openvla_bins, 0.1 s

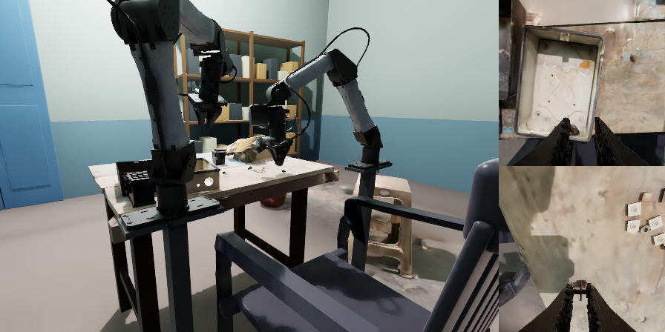R 111 -14 951, 7 96 25, -46 -19 87, 14. L -137 -122 788, -21 84 50, 84 -11 53, 22. Camera 245, 0 -97 -23

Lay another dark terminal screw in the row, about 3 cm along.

129 134 129 128 125 127 0 128 128 128 128 128 128 57
